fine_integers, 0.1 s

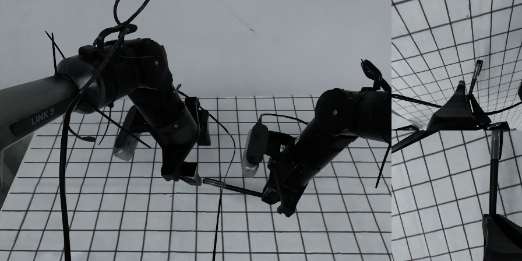R 313 -82 59, 2 31 -95, 96 -28 -7, 7. L 344 43 124, 4 -33 -94, 96 -24 13, 69. Camera 15 37 570, 66 2 -75, -1 -100 -3
31312,-8168,5887,-23244,-17165,-3008,687,34420,4257,12383,22522,17253,-2487,6914

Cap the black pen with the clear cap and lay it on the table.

32572,-8424,4501,-23376,-17228,-2675,0,34241,6366,13628,22343,17377,-1995,7070
